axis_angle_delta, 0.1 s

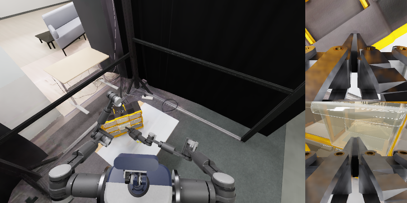R 558 234 155, 60 71 -36, 76 -65 0, 0. L 609 261 333, 21 -3 -98, -12 -99 0, 0. Camera -101 -67 1355, 65 4 -76, 5 -100 0

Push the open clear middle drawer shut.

right position: 1.2 0.7 0.2; rotation: 0.05 -0.87 -0.48 0.1
left position: 0.0 0.1 -0.2; rotation: 0.27 0.94 0.22 0.6
